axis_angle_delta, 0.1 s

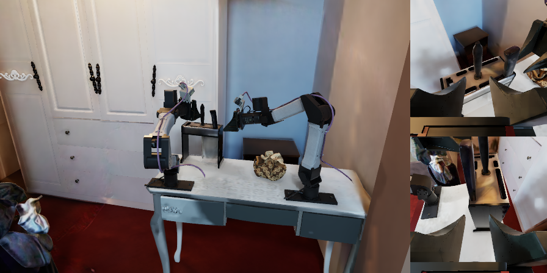R 237 81 222, 11 98 -17, 99 -12 -6, 44. L 227 236 286, 86 -51 -8, -51 -86 -5, 44. Camera -1103 -40 674, 92 16 -35, 17 -99 0

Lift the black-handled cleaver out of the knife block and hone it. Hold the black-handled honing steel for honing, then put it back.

right position: 0.2 1.5 1.6; rotation: 0.64 -0.74 0.19 2.8; gripper: 4.3
left position: 0.7 -0.3 0.2; rotation: 0.02 -0.97 0.23 0.9; gripper: 4.4
